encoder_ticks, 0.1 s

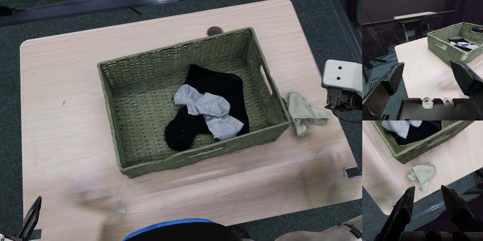R joints -33 -84 23 30 18 2 78, 278 -356 162, 29 23 -93, 89 -42 17, 44. L joints 11 24 65 -33 -17 39 -81, 199 275 184, 87 -44 -24, -46 -89 -6, 82. Camera 83 -2 734, 33 -7 -94, -20 -98 0
1669,1087,2306,2387,2252,2076,2941,44,2178,2321,2790,1670,1857,2487,1123,82

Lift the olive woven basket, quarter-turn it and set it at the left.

1634,1117,2325,2365,2229,2115,2939,45,2156,2379,2692,1738,1853,2388,1172,82
